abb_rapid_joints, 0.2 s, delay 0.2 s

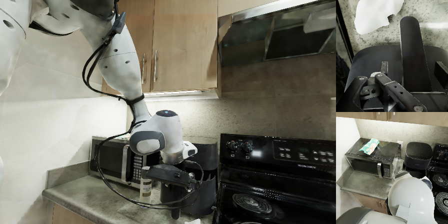R joints -2 7 -7 -144 53 175 -58, 528 -142 115, 43 -2 -90, 3 100 -1, 71. Camera -25 -306 391, 92 38 8, 37 -93 4
MoveAbsJ [-2.2,7.0,-7.2,-144.0,52.7,174.7,-58.1], vmax, fine, tool0;
g_MoveTo 70.7;

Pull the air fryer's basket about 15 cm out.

MoveAbsJ [1.5,-1.3,-15.7,-146.8,22.4,167.4,-32.3], vmax, fine, tool0;
g_MoveTo 70.4;
